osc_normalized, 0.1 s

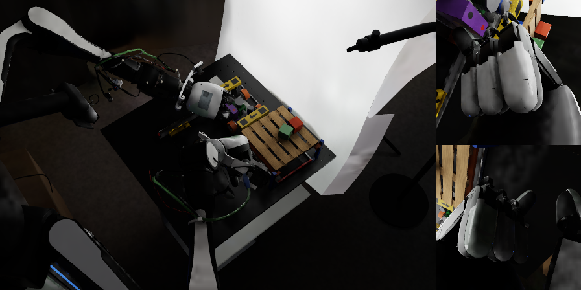R 349 -217 163, -31 -15 -94, -84 -42 35, 25, tips 37 96 70, 38 46 74, 23 74 6, 39 72 -7, 54 70 -20. L 517 42 51, 7 -16 -98, 41 -89 17, 53, tips 34 -112 76, 35 -34 80, 19 -74 13, 34 -73 0, 48 -73 -14. Camera 27 -540 1142, 33 39 -86, 76 -65 0

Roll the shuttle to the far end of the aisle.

[0.000, 0.000, 0.000, 0.000, 0.000, 0.000, 0.35, 0.000, 0.000, 0.000, 0.000, 0.000, 0.000, 0.000, 0.000, 0.000, 0.000, 0.000, 0.000, 0.000, 0.000, 0.000, 0.011, 0.002, 0.002, 0.000, 0.000, 0.000, -0.06, 0.000, 0.000, 0.000, 0.000, 0.000, 0.000, 0.000, 0.000, 0.000, 0.000, 0.000, 0.000, 0.000, 0.000, 0.000]
